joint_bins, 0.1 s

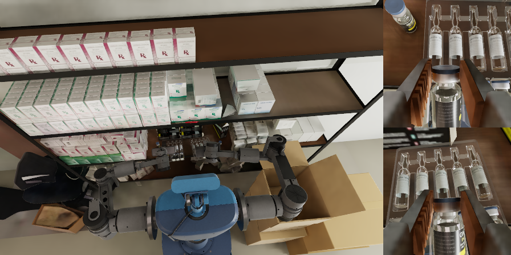R joints -12 86 -84 37 81 86, 458 -98 92, 66 2 -75, -2 -100 -4, 20. L joints 10 76 -93 -49 84 -84, 464 155 91, 52 1 -86, 3 -100 1, 20. Camera -175 25 1278, 56 -4 -83, -9 -100 -1

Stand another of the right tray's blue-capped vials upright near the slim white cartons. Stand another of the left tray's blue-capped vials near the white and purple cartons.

124 125 121 117 132 134 55 133 126 123 142 129 124 55
